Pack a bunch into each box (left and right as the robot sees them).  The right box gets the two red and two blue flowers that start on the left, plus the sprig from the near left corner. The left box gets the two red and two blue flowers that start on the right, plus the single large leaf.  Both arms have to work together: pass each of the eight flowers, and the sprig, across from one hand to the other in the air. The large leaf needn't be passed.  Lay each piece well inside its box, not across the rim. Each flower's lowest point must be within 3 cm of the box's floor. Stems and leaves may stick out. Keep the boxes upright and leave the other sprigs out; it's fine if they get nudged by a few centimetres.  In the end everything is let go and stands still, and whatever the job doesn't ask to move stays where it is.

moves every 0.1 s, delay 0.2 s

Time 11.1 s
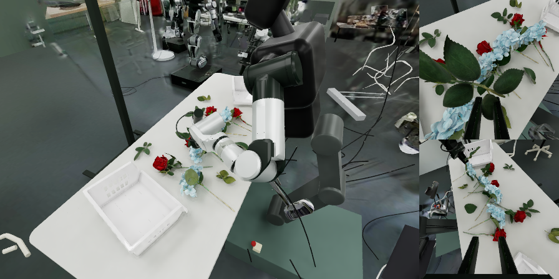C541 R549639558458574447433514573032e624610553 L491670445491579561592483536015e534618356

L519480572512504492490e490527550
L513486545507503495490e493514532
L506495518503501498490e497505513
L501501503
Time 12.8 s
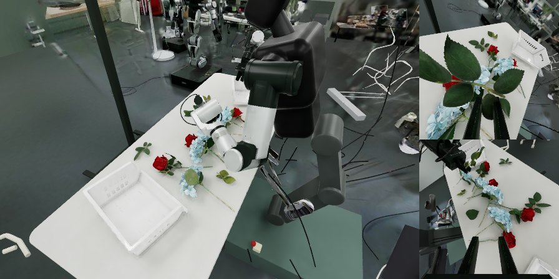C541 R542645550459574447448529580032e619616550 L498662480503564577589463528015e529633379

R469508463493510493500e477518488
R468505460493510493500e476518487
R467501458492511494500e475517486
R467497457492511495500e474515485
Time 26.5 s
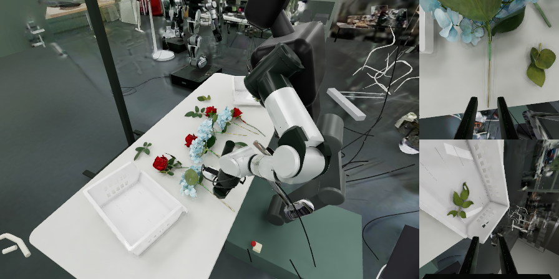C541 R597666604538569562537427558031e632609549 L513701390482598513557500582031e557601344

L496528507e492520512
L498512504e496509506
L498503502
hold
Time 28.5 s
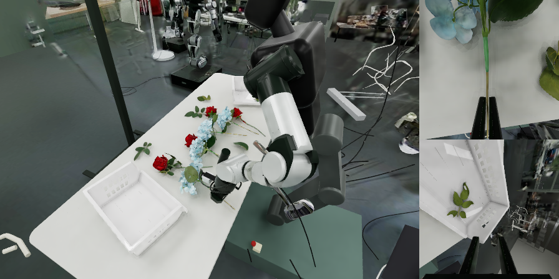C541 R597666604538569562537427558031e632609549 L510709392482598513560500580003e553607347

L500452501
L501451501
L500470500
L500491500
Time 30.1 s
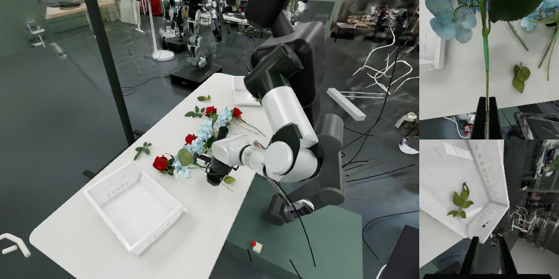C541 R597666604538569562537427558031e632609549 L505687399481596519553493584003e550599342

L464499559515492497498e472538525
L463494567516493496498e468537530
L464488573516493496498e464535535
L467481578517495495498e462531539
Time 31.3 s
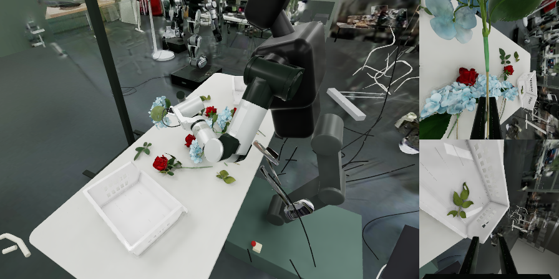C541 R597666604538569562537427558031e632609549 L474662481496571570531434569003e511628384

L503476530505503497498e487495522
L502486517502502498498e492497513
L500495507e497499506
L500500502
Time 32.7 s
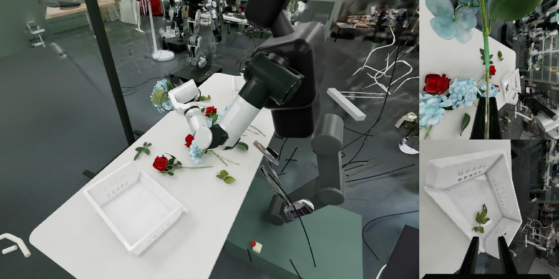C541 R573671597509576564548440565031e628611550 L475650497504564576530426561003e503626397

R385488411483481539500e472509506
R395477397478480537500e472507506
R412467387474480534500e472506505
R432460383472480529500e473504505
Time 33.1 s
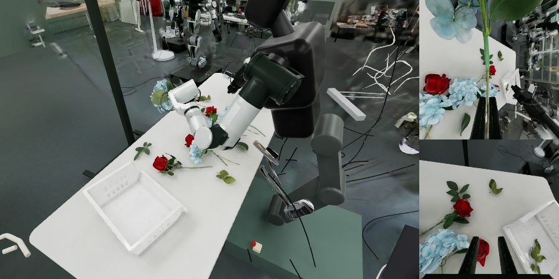C541 R527670566452577542550485585031e619614552 L475650497504564576530426561003e503626397

R453456388472480524500e474503504
R470456399474481519500e477502503
R485462416477484513500e481501503
R494470437482488509500e485500502
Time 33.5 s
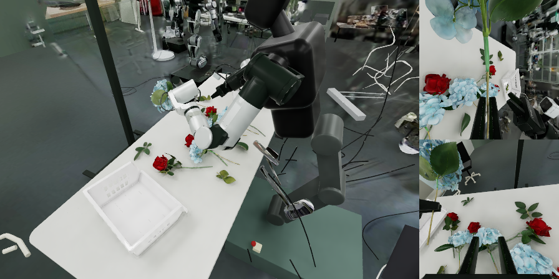C541 R502655521419558496522537590031e609616554 L475650497504564576530426561003e503626397

R499481463490492505500e491500501
R500492485497497502500e496500500
R499497495
R499498498
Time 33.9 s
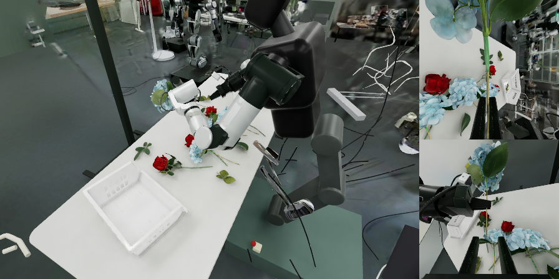C541 R500645499416546473504557582031e604616554 L475650497504564576530426561003e503626397

R499498498
R500499498
R500499498
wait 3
R490505498e492504497
R469516493e474514488
R455524486e460521480
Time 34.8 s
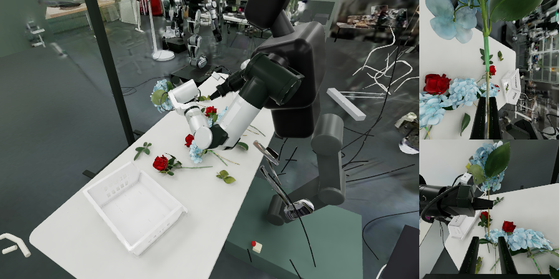C541 R500645498415546472504557582031e602617554 L475650497504564576530426561003e503626397

R462518483e465516481
R481507489e482507491
R494501496
hold
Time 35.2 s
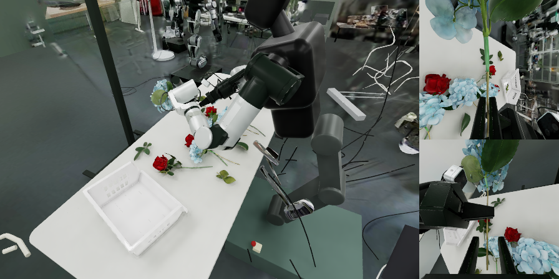C541 R486653494415546472504557582031e591622548 L475650497504564576530426561003e503626397

hold
hold
R500500501500499500469
R500500500500499500469
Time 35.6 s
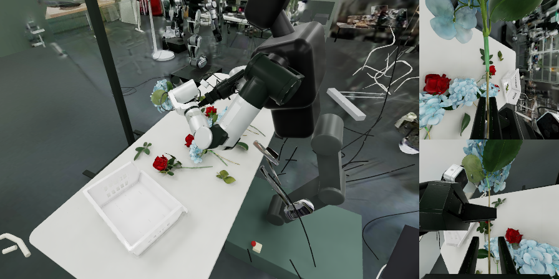C541 R485653493415546472504557582031e590622548 L475650497504564576530426561003e503626397

R500501502500500500482
R501499500
hold
hold
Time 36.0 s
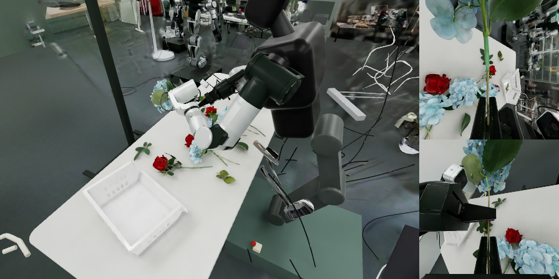C541 R485653493416545472503557582002e590622548 L475650497504564576530426561003e503626396

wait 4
L499499499500499500530
L499497498500499500530
L500487490500500500521
R499502502 L500479481
R499502501 L498469472
L499462465
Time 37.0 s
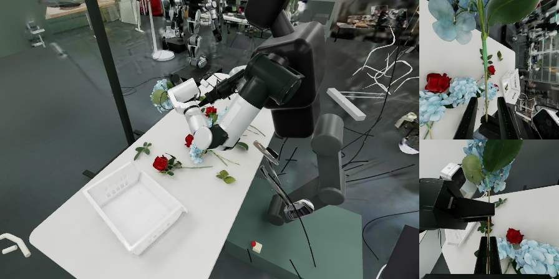C541 R485652493415545471503558582002e590622548 L475647495504564576530426561031e502625395

L499475477
L499492492
L502501499
hold
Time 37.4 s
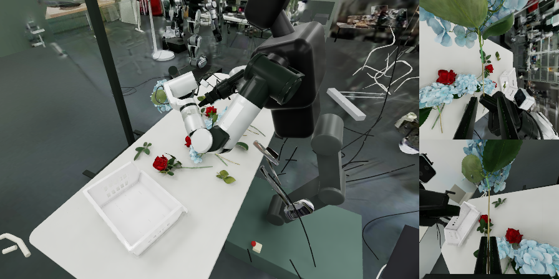C541 R485653493416545471503557582002e590622548 L474635486503564577530426560031e500622387

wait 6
R501501500e502501500
R504504499498499500499e506503498
R507507497494498499499e512505496
R510510498491498499499e517507494
R511511501488499500499e522509491
R513511506486502501499e527509489
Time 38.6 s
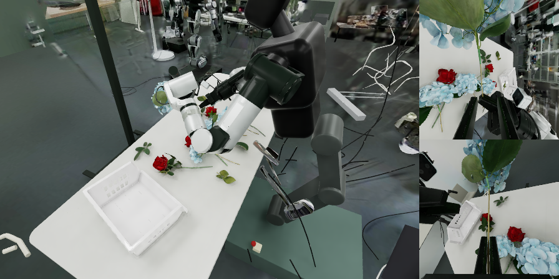C541 R487654492416544467501561579002e593624547 L475636485504564576530426561031e501622387

R513509513485505502499e531509487
R514508522485508504499e535508485
R514508536485514507499e538506483
R518510551486519507499e540504481
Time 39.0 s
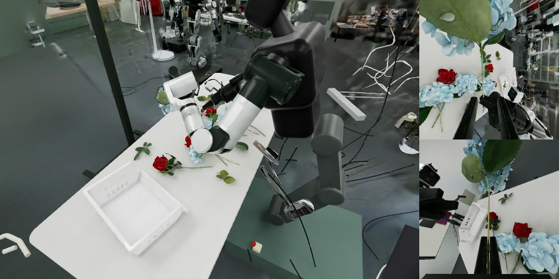C541 R491657495414533462500575566002e604627542 L475636485504564576530426561031e501622387

R524514565489524506499e541501479
R532518580492530505499e542499478
R545524589496534503499e541496477
R559528595501537500499e540492477
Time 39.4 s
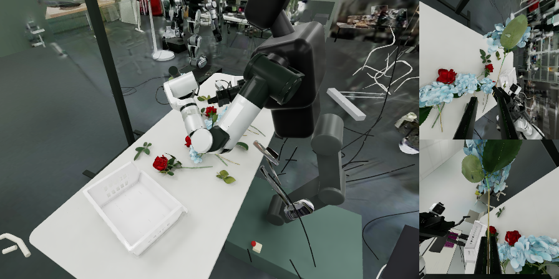C541 R498659517403517484507586551002e619628535 L475636485504564576530426561031e501622387

R574532595503538496499e537490478
R586532588505537493499e534488478
R594530579507536489499e531487479
R596526567507533487499e527486482
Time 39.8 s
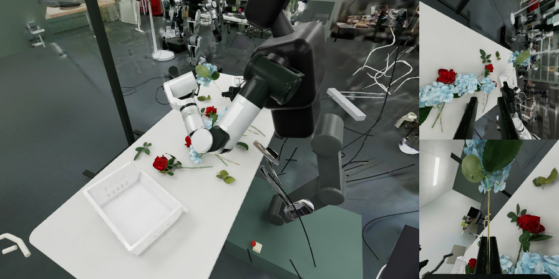C541 R522670556408516535531585543002e634625527 L475636485504564576530426561031e501622387

R592520553506528488499e523487484
R580514539505523489499e518488487
R562509526503517491499e513491490
R538505514502510494499e508494494
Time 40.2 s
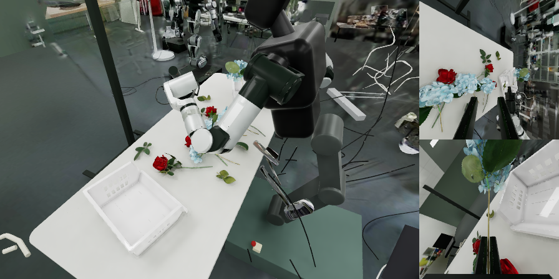C541 R559678582435523573561573531002e643620520 L475636485504564576530426561031e501622387

R517502506501504497499e504497497
R505500502
R502500501
hold
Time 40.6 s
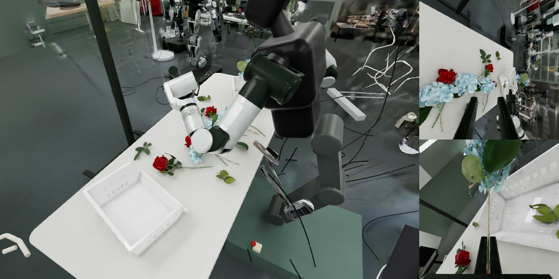C541 R571680587446525580569568525002e646618518 L475636485504564576530426561031e501622387

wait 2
R497517499493500501499e495502509
R491552500480499501499e483505529
R489569507474498499499e472505545
R494549514481499498499e474502539
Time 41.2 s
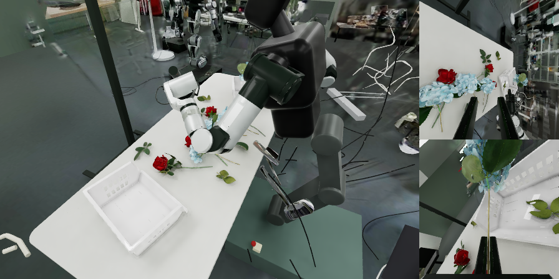C541 R572687586447532578569571517002e645619520 L475636485504564576530426561031e501622387

R496518512493500499499e487500520
R496502504
R498499501
hold
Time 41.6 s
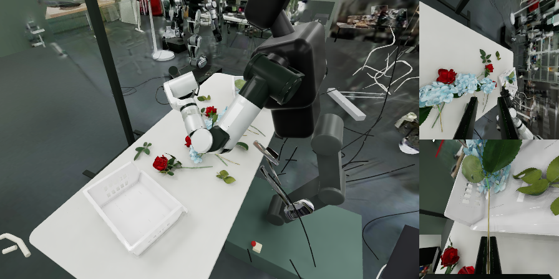C541 R570703589447550569570572502002e638620532 L475636485504564576530426561031e501622387

hold
R500498500501499500531
R500497499500499500531
R505488493500500500522
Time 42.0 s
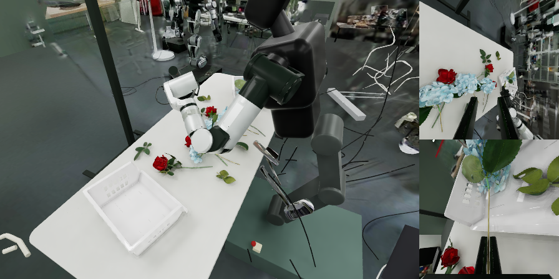C541 R570703590447549569570572502006e638619532 L475636485504564576530426561031e501622387

R511479487500500499505
R510465491
R506455498
R502450501
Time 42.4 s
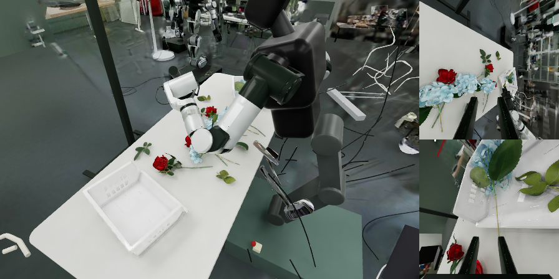C541 R571697586447550569570572502031e643615532 L475636485504564576530426561031e501622387

R503451500
R503450500
R502450500
R502471499
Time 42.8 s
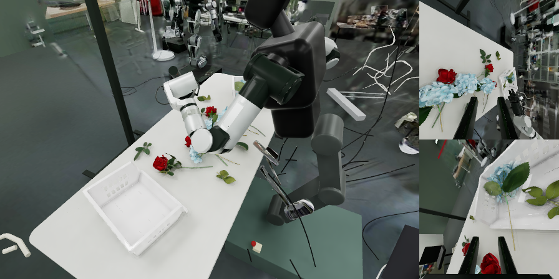C541 R572677586447549569569572502031e650600537 L475636485504564576530426561031e501622387

R502492499
R502501500
hold
hold
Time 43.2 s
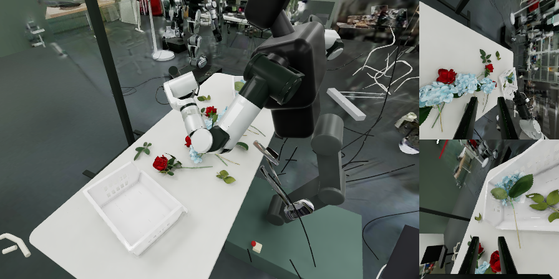C541 R572667586447549569570572503031e652591541 L475636485504564576530426561031e501622387

L501504499e501501500
L506516498495500499500e503503502
L512533497490500499500e506506505
L520546496486500498500e509510508
L527558491482500497500e512512509
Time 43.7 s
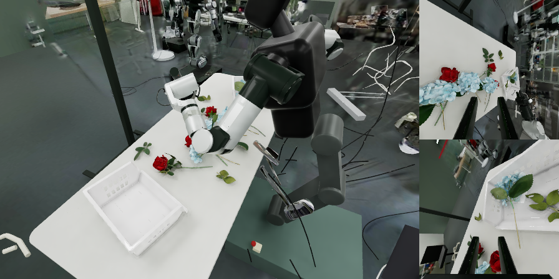C541 R572667586447550569570571502031e652591541 L476640484503568573530429564031e502623388

L533565487479501498500e514513510
L538567483477501499500e517514512
L542565480475502501500e519515513
L544559477475502503500e521515514
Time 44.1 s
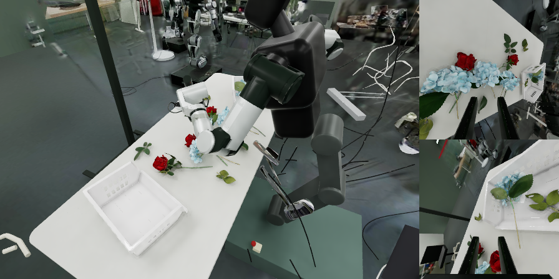C541 R572667586447550569570571502031e652591541 L487664480505585552528449581031e507627391

L544552475477502505500e523514513
L543544474478503506500e523513512
L541535476480503508500e523512512
L537525480483503510500e523510511
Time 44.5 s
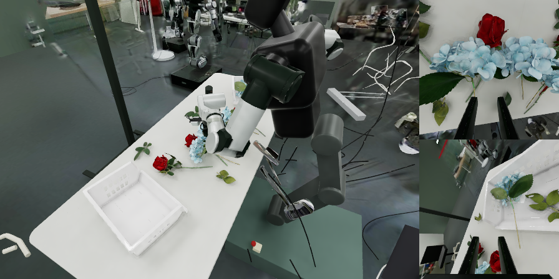C541 R572667586447550569570571502031e652591541 L503686470499598519532482593031e515633396

L533518482486504511500e522509510
L528511486489504511500e520507509
L524506489492503510500e518506508
L519503493495502509500e515504506
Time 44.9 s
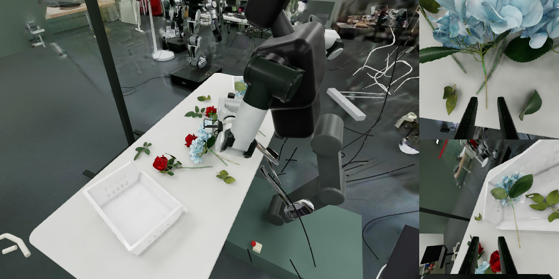C541 R572667586447550569570571502031e652591541 L517696462484599496536509593031e524637401

L513501495496501507500e511503505
L508500498498501504500e507502504
L504501500e503501502
hold
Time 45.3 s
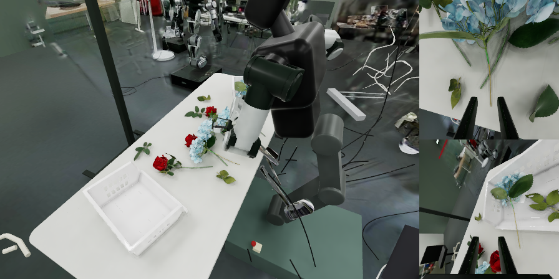C541 R572667586447550569570571502031e652591541 L523696459472596490537520591031e529639403

hold
hold
hold
hold
hold
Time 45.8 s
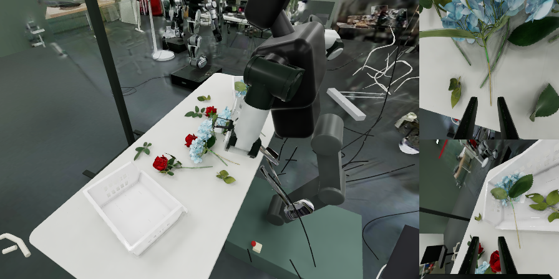C541 R572667586447550569570571502031e652591541 L524696459471595490537521591031e530639403

L499505501e500500501
L495520501e500500501
L492535500e499500501
L489543496499501500500e499500502
L490540494e499500502
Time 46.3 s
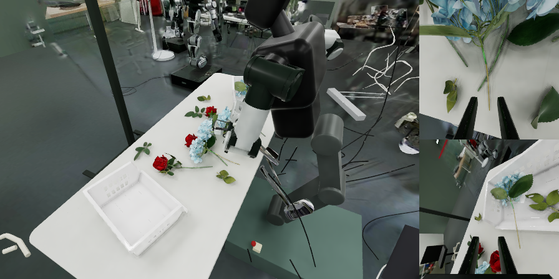C541 R572667586447550569570571502031e652591541 L523702460472595491537520591031e530639403

L492527494e499500502
L496511498e499500502
L499501501
L500499502
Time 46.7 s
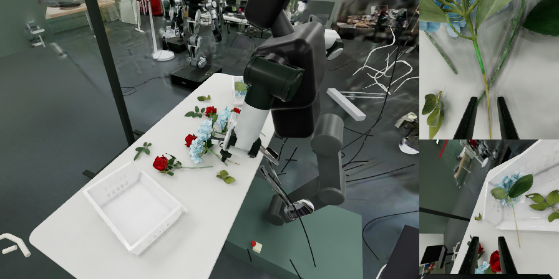C541 R572667586447550569570571502031e652591541 L520716458471595490538521590031e530639403

hold
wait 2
L500499501500500500469
L500499500500500500469
L500500500500500500482
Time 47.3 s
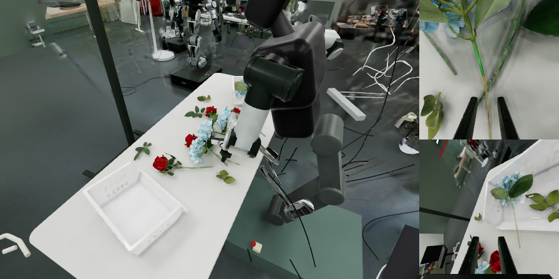C541 R572667586447550569570571502031e652591541 L520716458471595490538521590031e529639404

hold
hold
hold
L499494500
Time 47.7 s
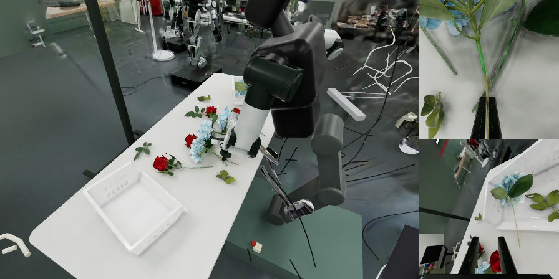C541 R572667586447550569570571502031e652591541 L520716458471595490538521590003e529639404

L499488500
L499476501
L499467500
L499455501
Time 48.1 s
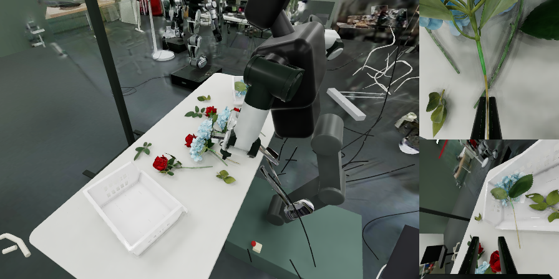C541 R572667586447550569570571502031e652591541 L520712458472595489538521590003e529639403

L499446501e486496500
L498465503e488497502
L498489503
hold
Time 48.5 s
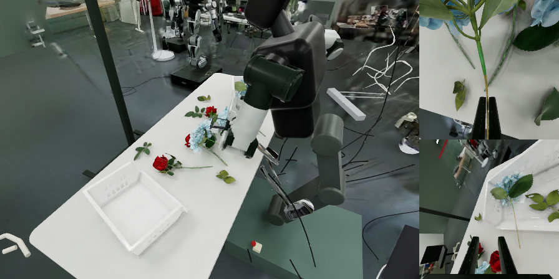C541 R572667586447550569570571502031e652591541 L520695458472595489538521590003e526638402

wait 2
L497499505502500499498e497499501
L490494520507499495498e492498504
L479485542515498492498e485495509
L470472561523497490498e478492513
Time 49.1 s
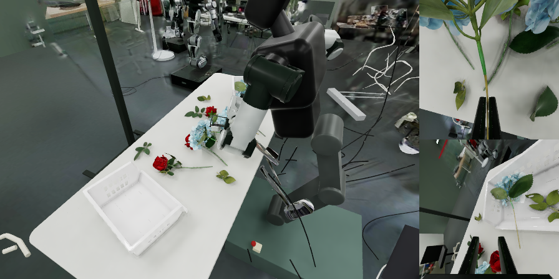C541 R572667586447550569570571502031e652591541 L519693460474596492538518591003e523637403

L464456572528497489498e475490515
L460440576532498489498e474488516
L461428572534498491498e476487515
L464424561532498493499e478487513
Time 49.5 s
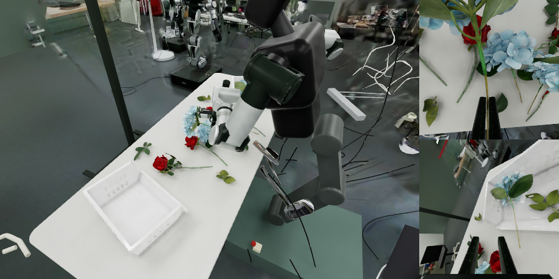C541 R572667586447550569570571502031e652591541 L508680485490596525536480591003e515634408

L471432545526499495499e483489511
L481455526516499497498e490493507
L492481509506499499498e496497503
L498496502
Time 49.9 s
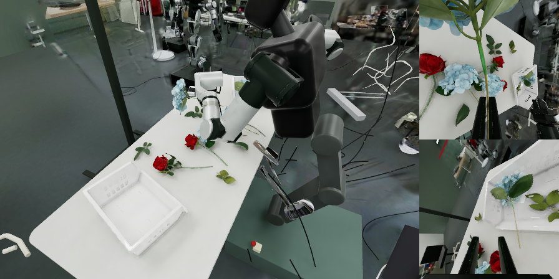C541 R572667586447550569570571502031e652591541 L496653507498579561530442576003e508630412

hold
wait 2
R496499498500499502500e500502499
R484495493499496504500e499503499
R469490485499491508500e498506500
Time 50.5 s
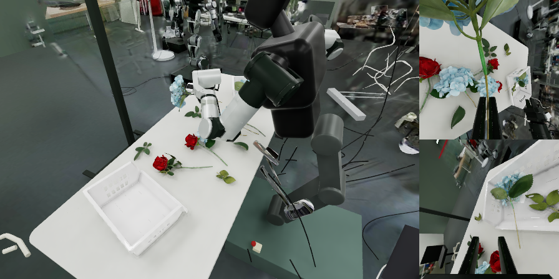C541 R572667586447549569570572503031e652591541 L495650509498577563530440574003e507629413

R453483476498485512500e496508502
R444479467497481514500e494510502
R439473458497477515500e492512503
R438469448497474515500e491513503
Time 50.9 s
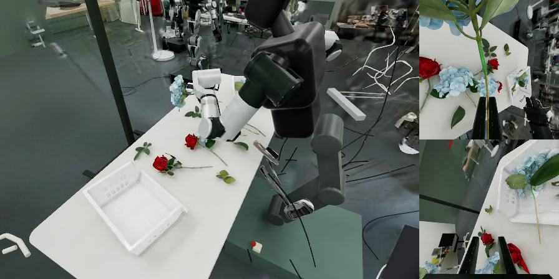C541 R561663580434545560562578510031e651592541 L495650509498577563530440574003e507629413

R442467440498472513500e490515504
R448468435499470511500e488515504
R456470432500469509500e487516505
R466475432502470505500e486516505
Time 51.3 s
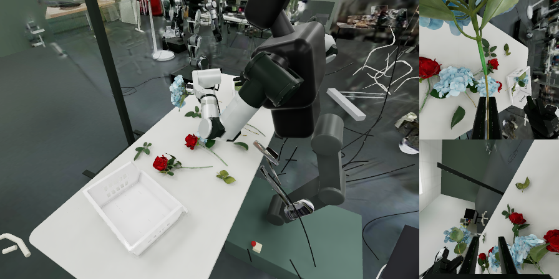C541 R537652560409531529539589525031e648597543 L495650509498577563530440574003e507629413

R475481435504472502500e485515505
R483487442506474500500e485515504
R489493450507476498500e485515503
R493500454510477495500e487520497
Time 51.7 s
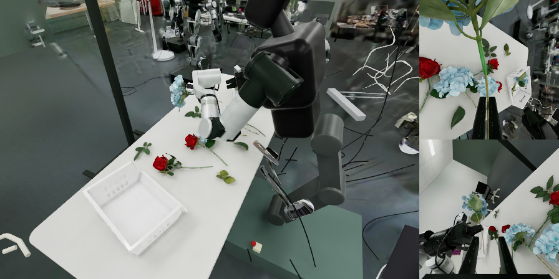C541 R522642530404525485517589542031e641602547 L495650509498577563530440574003e507629413

R496503458513478493500e490529488
R498507466514481491500e495538478
R499509476515484491500e503547467
R498504490511491495500e519562451
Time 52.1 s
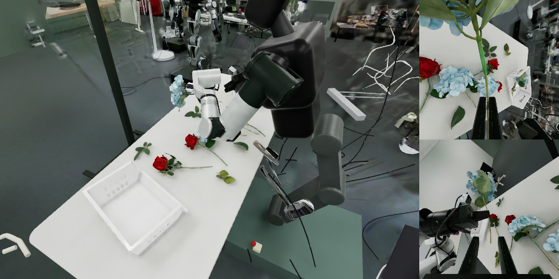C541 R520642516412533467511583554031e631597557 L495650509498577563530440574003e507629413

R497502496507496497500e532576440
R498500497504498498500e540583435
R499499499e547587431
Re551590429
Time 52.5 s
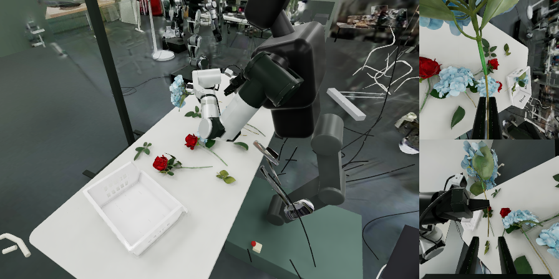C541 R520645512419545462510574567031e620589565 L495650509498577563530440574003e507629413

Re551590429
Re551590429
Re551590429
R496502499e496504500
R485508497499501500500e486514500
R473514492e473525500
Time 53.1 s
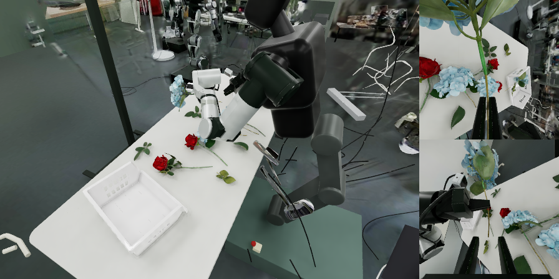C541 R519645512419546462510573568031e618589565 L495650509498577563530440574003e507629413

R466516484e463528499
R468514480e461524498
R477508483500498501500e471515498
R489502491e486506499
